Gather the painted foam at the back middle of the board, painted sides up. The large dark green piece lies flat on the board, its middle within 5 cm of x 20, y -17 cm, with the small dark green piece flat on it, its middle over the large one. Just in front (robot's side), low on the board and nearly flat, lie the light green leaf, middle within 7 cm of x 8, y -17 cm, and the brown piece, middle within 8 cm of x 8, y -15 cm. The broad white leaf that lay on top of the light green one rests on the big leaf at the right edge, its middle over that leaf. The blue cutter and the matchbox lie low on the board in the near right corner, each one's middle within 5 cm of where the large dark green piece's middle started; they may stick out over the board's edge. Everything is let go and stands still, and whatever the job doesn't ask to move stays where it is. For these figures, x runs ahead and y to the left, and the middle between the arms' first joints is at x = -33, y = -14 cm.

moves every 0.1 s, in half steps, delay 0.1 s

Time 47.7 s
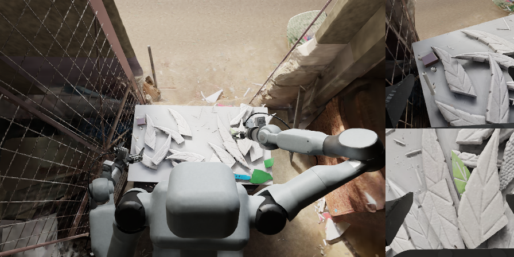C572 R560821347480594527597515520101e625681292 L425795331527558576595498467100e420750184

R535526491490506479500e451476555
R531518493492506481500e460484542
R522512496497502486500e471488529
R514506499497502492500e481492516
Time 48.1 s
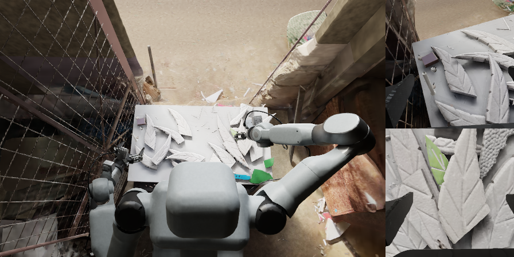C572 R566825346494598522599502515101e616676302 L425795331527558576595498467100e420750184

R508504497e493496507
R504502500
hold
hold
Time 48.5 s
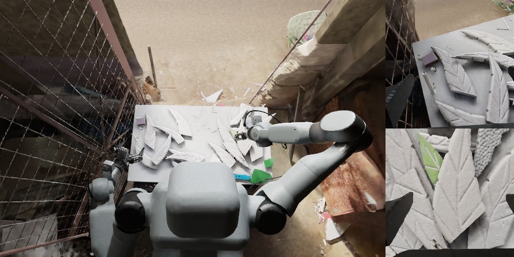C572 R567826346497598520599500514101e614676304 L425795331527558576595498467100e420750184

hold
R500506500500498500481
R500510500500498500481
R500512500500498500486
R500510500
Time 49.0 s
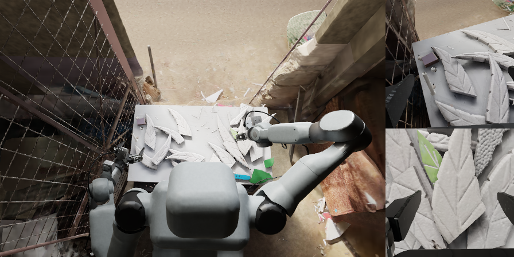C572 R568827345497598520599500515085e613677304 L425795331527558576595498467100e420750184

R498508500
R498510502
R498512502
R498510502
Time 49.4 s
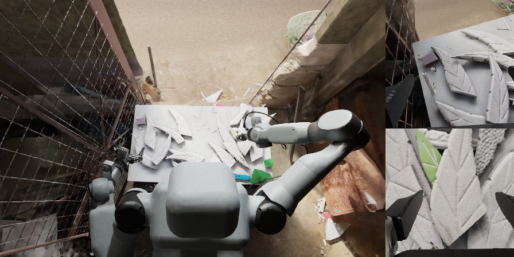C572 R568829345497598520599500515083e613678305 L425795331527558576595498467100e420750184

R498510502
R496510502
R498510502502498502500
R498508502
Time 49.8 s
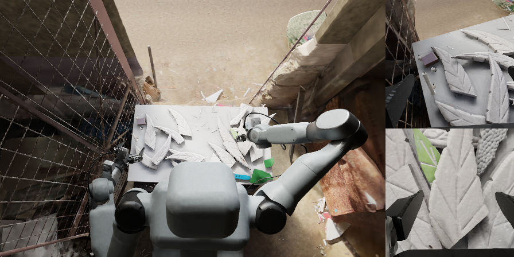C572 R568832345497598520599500515083e613680307 L425795331527558576595498467100e420750184

R500510500
R502512500
R500512500
R498510502500498500500
